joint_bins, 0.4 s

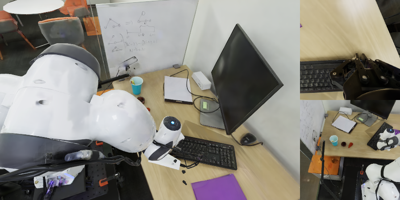R joints -51 31 32 -139 -46 159 -37, 453 -83 21, -1 1 -100, -85 53 1, 18. Camera 265 -341 821, 24 62 -74, 95 -31 4

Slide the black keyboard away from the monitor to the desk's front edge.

147 129 125 130 129 129 160 11
